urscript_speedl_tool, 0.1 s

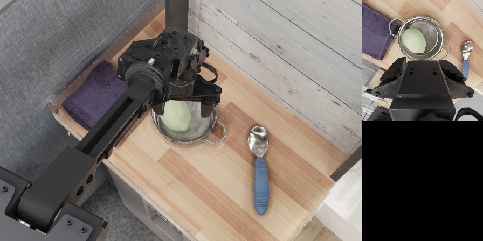R 3 660 286, 4 100 -2, 100 -4 -9, 56. Camera 763, 0 93 37, 100 0 0

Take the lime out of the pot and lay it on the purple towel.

speedl(in_tool([0.039, -0.001, 0.036, 0.09, 0.02, -0.75]), a=5)
rq_move(0)
